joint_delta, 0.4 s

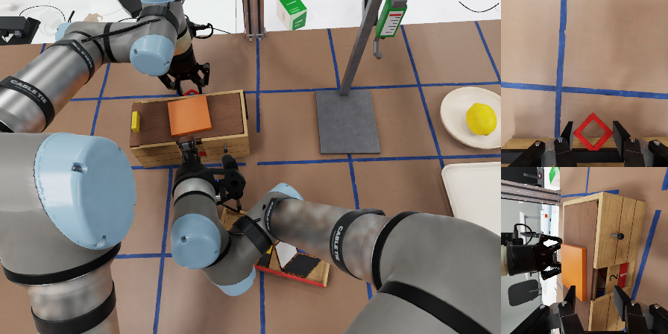R joints 134 -51 107 -199 -117 108, 528 147 139, 83 17 -54, -53 -10 -84, 50. L joints -94 -137 -65 -69 90 -9, 756 182 60, -3 -1 -100, 8 -100 0, 51. Camera 177 -12 798, 42 4 -91, -2 -100 -5

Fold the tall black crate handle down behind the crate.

R500500500500500500499 L498506481529505498460
